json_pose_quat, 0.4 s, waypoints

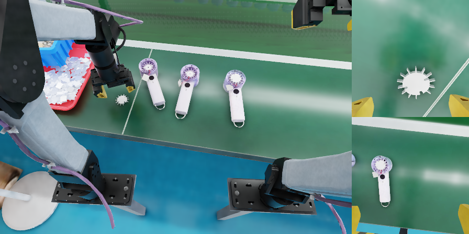R 271 -275 309, 46 0 -89, 0 -100 0, 93. L 296 218 46, 2 3 -100, 34 -94 -2, 67. Camera -90 -3 549, 51 4 -86, 4 -100 -2
{"right": {"position": [0.271, -0.275, 0.309], "rotation": [0.001, -0.971, 0.001, -0.238], "gripper": 0.093}, "left": {"position": [0.296, 0.218, 0.046], "rotation": [0.015, -0.985, -0.172, -0.012], "gripper": 0.067}}

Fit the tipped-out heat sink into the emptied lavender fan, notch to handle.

{"right": {"position": [0.270, -0.275, 0.309]}, "left": {"position": [0.290, 0.216, 0.049], "rotation": [0.003, -0.985, -0.172, 0.003], "gripper": 0.068}}
